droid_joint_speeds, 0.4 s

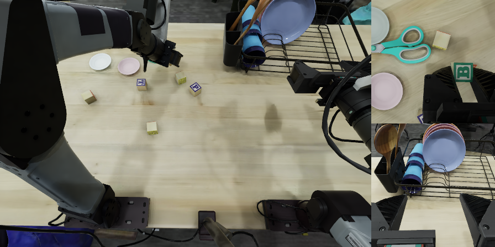R joints 1 35 22 -3 0 0, 309 -244 221, 97 1 -25, 1 -100 0, 92. L joints -13 106 71 -20 9 11, 456 116 75, 51 -27 -82, -45 -89 1, 29. Camera 20 56 526, 41 1 -91, 2 -100 0

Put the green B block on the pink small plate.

[0.00, 0.00, 0.00, 0.00, 0.00, 0.00, 0.01, 0.29, 0.03, 0.03, -0.03, 0.11, 0.17, 0.77]
